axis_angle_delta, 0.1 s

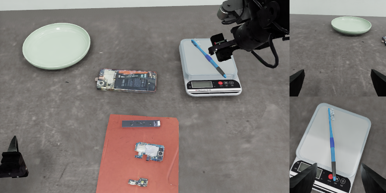R 455 -227 120, 53 11 -84, 28 -96 5, 60. L 240 299 102, 96 -1 -28, 0 -100 2, 88. Camera -75 21 612, 63 -5 -78, -7 -100 0

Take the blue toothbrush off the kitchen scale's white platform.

right position: 2.2 1.1 -1.3; rotation: -0.10 0.95 0.29 7.2; gripper: 5.1
